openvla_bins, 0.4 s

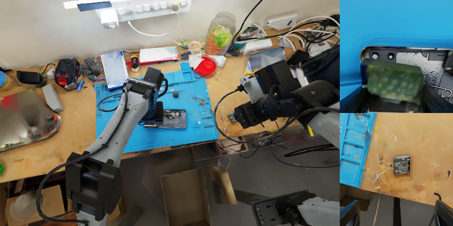R 250 -2 608, -10 10 99, 91 -40 13, 76. L -73 21 717, 1 32 95, 100 -5 1, 53. Camera 712, 0 -32 -95

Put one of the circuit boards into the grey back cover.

128 128 128 128 128 128 197 128 129 128 127 127 128 176
